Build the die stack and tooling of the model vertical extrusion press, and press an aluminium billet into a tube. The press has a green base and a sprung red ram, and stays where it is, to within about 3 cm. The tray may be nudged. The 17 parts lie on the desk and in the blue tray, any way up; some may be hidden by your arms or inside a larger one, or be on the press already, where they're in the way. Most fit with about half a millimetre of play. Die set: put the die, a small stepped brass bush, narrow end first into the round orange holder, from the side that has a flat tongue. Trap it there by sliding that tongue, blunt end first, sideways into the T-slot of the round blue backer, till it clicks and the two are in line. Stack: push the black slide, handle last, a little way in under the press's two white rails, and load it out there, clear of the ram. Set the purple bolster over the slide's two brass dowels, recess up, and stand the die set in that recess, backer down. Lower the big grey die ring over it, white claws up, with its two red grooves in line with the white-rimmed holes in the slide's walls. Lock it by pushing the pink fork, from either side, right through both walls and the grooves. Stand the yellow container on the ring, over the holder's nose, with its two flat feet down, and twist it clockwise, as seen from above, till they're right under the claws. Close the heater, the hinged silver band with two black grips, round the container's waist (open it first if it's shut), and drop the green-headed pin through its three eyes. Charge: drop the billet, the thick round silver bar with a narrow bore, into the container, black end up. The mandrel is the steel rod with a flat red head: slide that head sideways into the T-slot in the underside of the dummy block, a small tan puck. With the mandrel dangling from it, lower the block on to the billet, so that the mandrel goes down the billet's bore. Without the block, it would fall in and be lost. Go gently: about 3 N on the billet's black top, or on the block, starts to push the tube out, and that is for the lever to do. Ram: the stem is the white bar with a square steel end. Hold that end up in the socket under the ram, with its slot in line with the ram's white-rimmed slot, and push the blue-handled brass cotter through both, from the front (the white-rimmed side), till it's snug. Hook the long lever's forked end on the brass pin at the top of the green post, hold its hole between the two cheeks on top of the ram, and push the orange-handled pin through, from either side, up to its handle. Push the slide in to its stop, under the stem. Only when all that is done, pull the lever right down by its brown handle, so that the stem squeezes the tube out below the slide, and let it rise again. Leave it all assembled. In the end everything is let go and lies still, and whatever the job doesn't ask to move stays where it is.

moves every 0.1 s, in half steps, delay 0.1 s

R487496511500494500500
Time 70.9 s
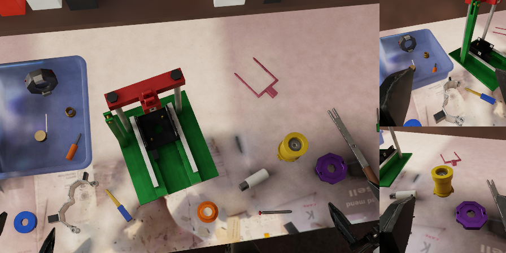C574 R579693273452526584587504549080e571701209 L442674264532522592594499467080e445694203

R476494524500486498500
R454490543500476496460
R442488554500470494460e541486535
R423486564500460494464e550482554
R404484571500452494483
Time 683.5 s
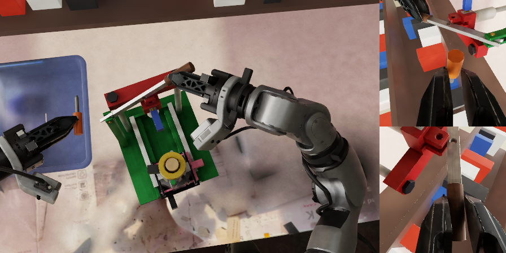C574 R500654315419537545451415480016e566667274 L465656299577531555465594496012e434655236

R506508502497500508490
R504506502497500508490
R504508500497500508490
R504508500497500508490
R502506500499500508490
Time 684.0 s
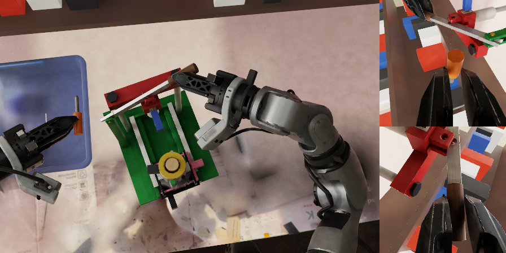C574 R502657316416533544456412483016e568670272 L465656299577531555465594496012e434655236

R502506500497498508490
R502508500497498508490
R502508500497498508490
R502508500497500508490
R500508500497500508490
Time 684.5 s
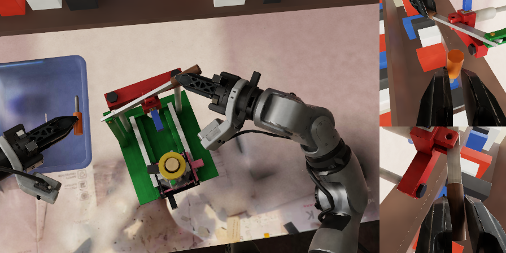C574 R503659316415529543461409485016e569672271 L465656299577531555465594496012e434655236

R500508500497498510490
R498506498497498508490
R498504498
R498504498500500504490
hold
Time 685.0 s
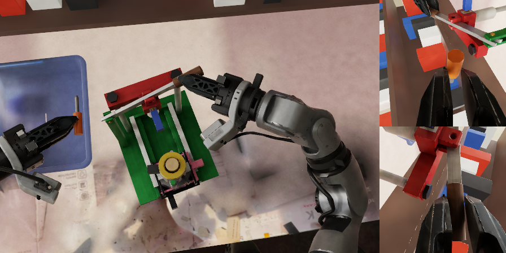C574 R504660317413526543465407487016e569674270 L465656299577531555465594496012e434655236

R496500498
R496500498
R496500498
R496500498
R496500498
R496500498
R496500498
R496500498
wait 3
L518504499498502496490
L534506499499504492490
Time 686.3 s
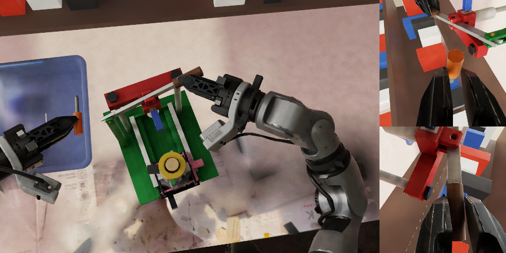C574 R503660316413525543466407486016e569675270 L465656299578530555466594497012e434655235

L560514499497506486490
L576516498500506480490
L595524494500498472490
L605528490503488468490
L602534482504476470490
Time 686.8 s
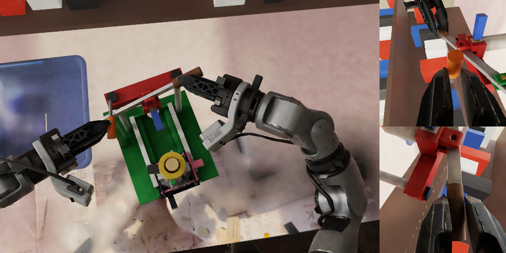C574 R503660316413525543466407486016e569675270 L482660298582517555483598495012e433655229

L594538477506468474490
L570534478507466483490
L552530480509468489490
L526520496508476495490
L513516509506482498490
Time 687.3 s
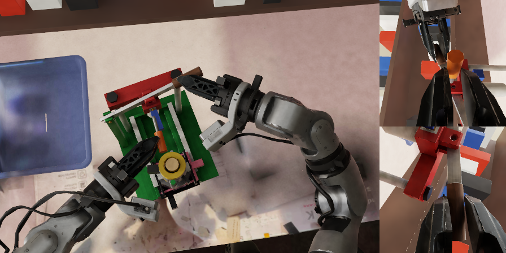C574 R503660316413525543466407486016e569675270 L497666294570503571499600497012e433654225

L500508522504492500490
L489504531504496502490
L492502521
L495502512
hold
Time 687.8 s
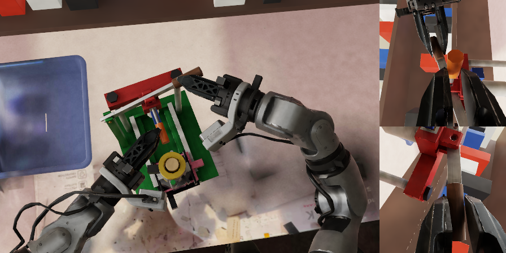C574 R503660316413525543466407486016e569675270 L496667299567501575500600499012e433656229

hold
hold
hold
hold
hold
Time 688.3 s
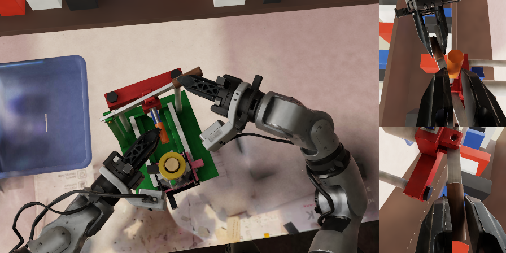C574 R503660316413525543466407486016e569675270 L496667299567501574499600499012e433656229

hold
hold
L500500504
L498500506
L498500506
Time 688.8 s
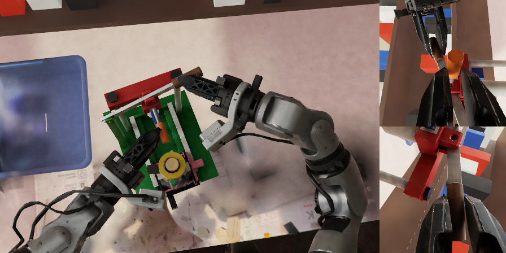C574 R503660316413525543466407486016e569675270 L496667299567501574499600499012e433656229

L496500506
L496500506
L496500506
L498500506
hold
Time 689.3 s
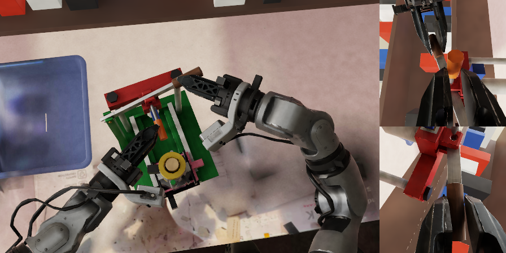C574 R503660316413525543466407486016e569675270 L495667300567501574499600499012e433657230

hold
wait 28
L500500502
hold
L500500504
L498498504
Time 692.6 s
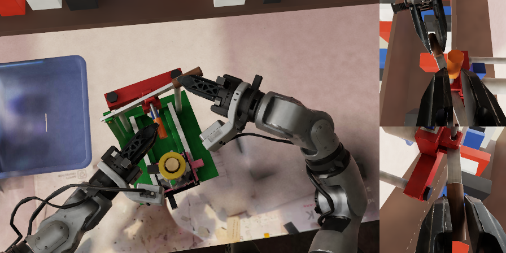C574 R503660316413525543466407486016e569675270 L495667301567501574499600499012e433657230

L498498504
L498498504
L498500504
L498500504
L498500504
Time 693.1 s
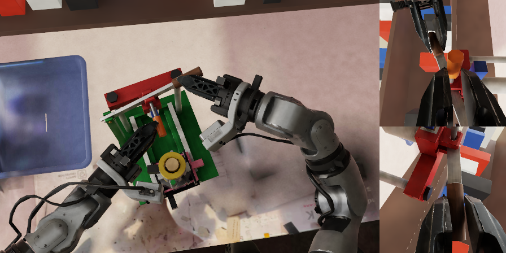C574 R503660316413525543466407486016e569675270 L495667302567501574499600499012e433657231

L500500504
L500498504
L498500504
hold
hold
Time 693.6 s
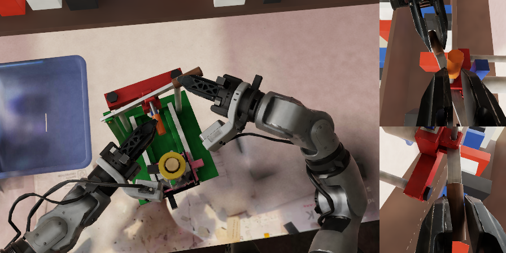C574 R503660316413525543466407486016e569675270 L494667302567501574499600499012e433657231

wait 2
L500500502
L498500504
L498500504
L498500504
L496500506498498500490
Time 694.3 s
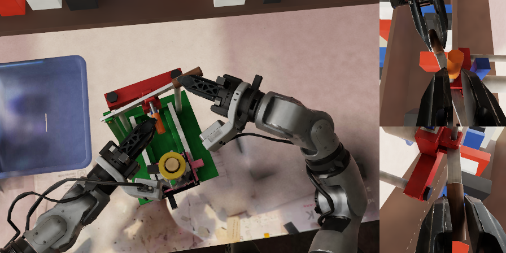C574 R503660316413525543466407486016e569675270 L494667303567501574499600499012e433657231

L496500506
L496500506
L495500508
L495500510
L495500510
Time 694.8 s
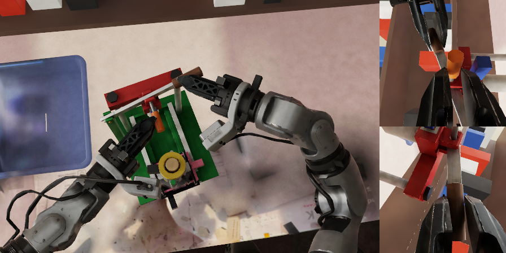C574 R503660316413525543466407486016e569675270 L494667304568501574499600499012e433657232

L497500508
L498500504
hold
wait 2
L496500504
L496500506
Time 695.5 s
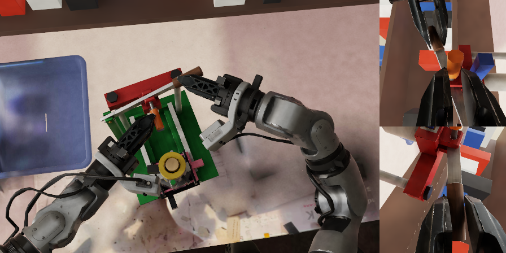C574 R503660317414525543466407486016e569675270 L494667305567501574499600499012e433658232

L496500506
L498500506
L497500508
L495500508
L495500510
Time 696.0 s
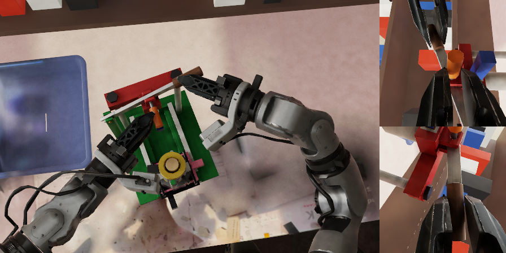C574 R503660317414525543466407486016e569675270 L493667306567501574499600499012e433658233

L495500508
L495500510
L495500510
L495500510
L495500510
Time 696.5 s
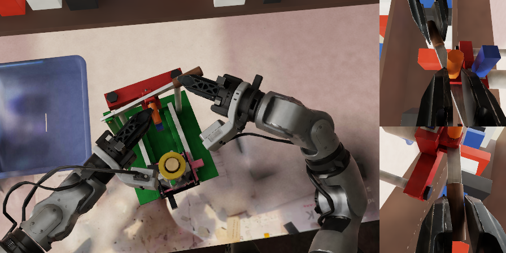C574 R503660317414525543466407486016e569675270 L493667307567501574499600499012e433658234

L496500506
L498500504
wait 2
L500500500
L502500498500502500490
L502500498500502500514
L502500498500502500510
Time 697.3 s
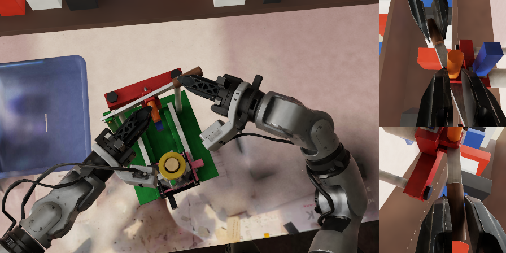C574 R503660317414525543466407486016e569675270 L492667308568501574499600499013e433659234

L502500498500500500507
hold
hold
hold
hold
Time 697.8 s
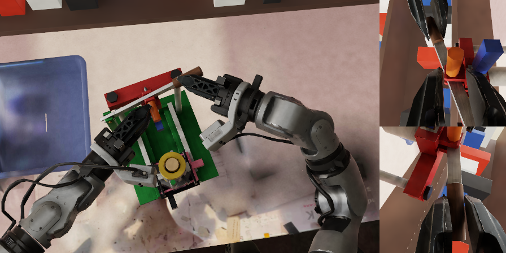C574 R503660317414525543466407486016e569675270 L492667308567502574499600498022e433659234

hold
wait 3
L496498498
L493496493
L485494485
L482492476
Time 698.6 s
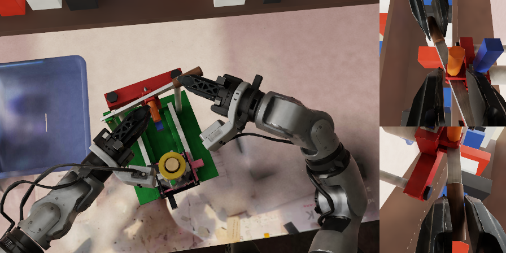C574 R503660317414525543466407486016e569675270 L491667307567502574499600499022e433657232

L478488470
L477486466
L477480464
L479476466
L491462461492514495485
